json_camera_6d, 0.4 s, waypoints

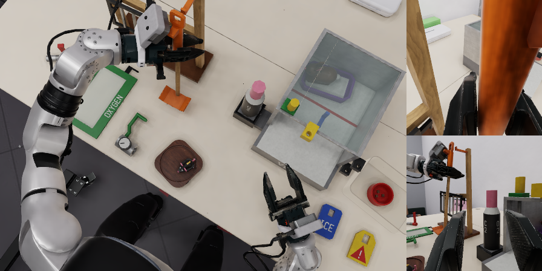R 139 72 705, -33 -92 -20, 93 -35 9, 39. L -11 -160 680, 96 -9 26, 18 92 -34, 17. Camera 849, 0 -24 -97
{"right": {"position": [0.139, 0.072, 0.705], "rotation": [0.157, 0.160, -0.975, 0.932, -0.351, 0.092], "gripper": 0.039}, "left": {"position": [-0.011, -0.160, 0.680], "rotation": [0.209, -0.374, -0.904, 0.180, 0.923, -0.340], "gripper": 0.017}}

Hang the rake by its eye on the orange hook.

{"right": {"position": [0.134, 0.070, 0.702], "rotation": [0.166, 0.168, -0.972, 0.924, -0.370, 0.094], "gripper": 0.040}, "left": {"position": [-0.004, -0.169, 0.682], "rotation": [0.209, -0.372, -0.905, 0.179, 0.924, -0.338], "gripper": 0.000}}
